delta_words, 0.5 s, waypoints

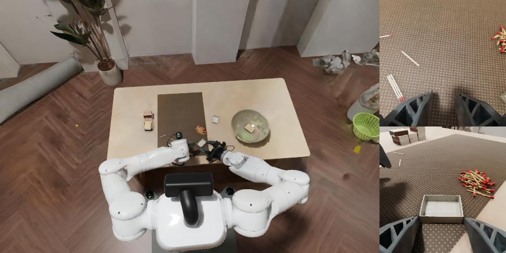R 80 1254 573, -63 47 62, 70 0 71, 51. L -53 1220 556, -1 86 51, 98 -9 17, 24. Camera 1262, 0 87 49, 100 1 0

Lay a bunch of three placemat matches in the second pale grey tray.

R right 0 tipaway 0 close 6 L left 42 up 1 near 1 tipnear 9 ccw 24 close 6
